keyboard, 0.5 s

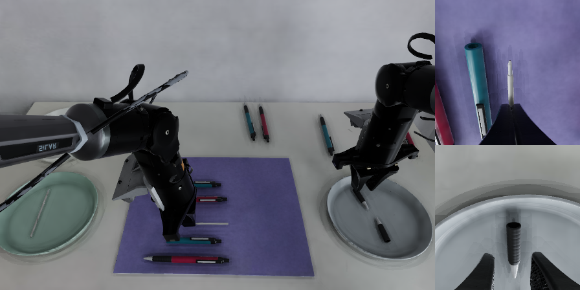R 270 465 365, 1 100 -7, 99 0 17, 25. L -52 471 293, 18 98 -2, 3 1 100, 2. Camera 512, 0 70 71, 100 1 0

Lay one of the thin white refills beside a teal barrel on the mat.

R> d1 f18 s2 k2 L> a2 f9 w1 x2
